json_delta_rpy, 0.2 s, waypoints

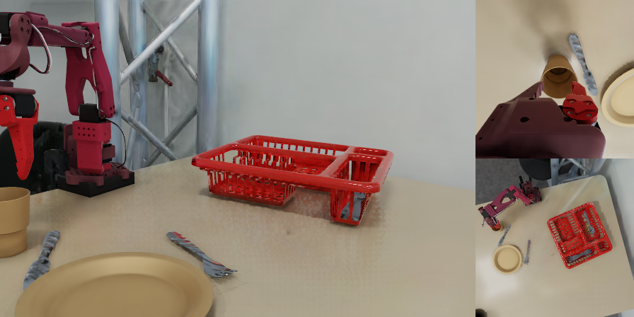R 85 -219 94, 3 -11 -99, 95 32 0, 33. Camera 534 -484 219, -48 85 -22, 86 50 4

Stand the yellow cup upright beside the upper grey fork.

{"arm": {"position": {"x": -7.1, "y": -5.0, "z": -1.0}, "rotation": {"roll": -0.1, "pitch": 0.0, "yaw": -2.1}, "grip": 0.29}}
